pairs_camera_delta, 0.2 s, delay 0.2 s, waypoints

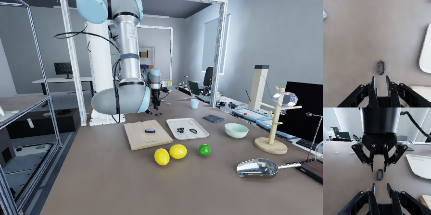R -95 41 1276, 73 44 53, 46 27 -85, 42. L -48 6 1298, 0 95 31, 43 27 -86, 40. Camera 464, 0 -95 -31

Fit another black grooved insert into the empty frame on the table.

R: position x=+0 y=+0 z=+0 rotation rx=+0.5 ry=+0.1 rz=+0.4 grip=-1 | L: position x=-1 y=-17 z=+0 rotation rx=+0.1 ry=-0.3 rz=+0.0 grip=+1
